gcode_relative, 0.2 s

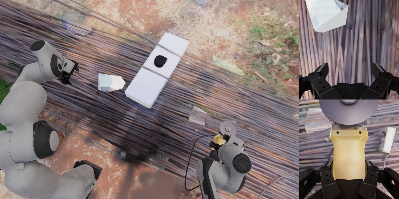R 493 -344 285, 21 -4 -98, -10 -99 2, 54. L 519 614 284, 0 -10 -100, -100 -4 1, 85. Camera 334 6 1292, 24 11 -96, 42 -91 0

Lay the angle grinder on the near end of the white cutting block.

T1 G91 G1 X7.0 Y19.3 Z2.2 A-0.2 B-0.1 C3.0 S13.9
T2 G91 G1 X0.0 Y0.0 Z0.0 A0.0 B0.0 C0.0 S84.8
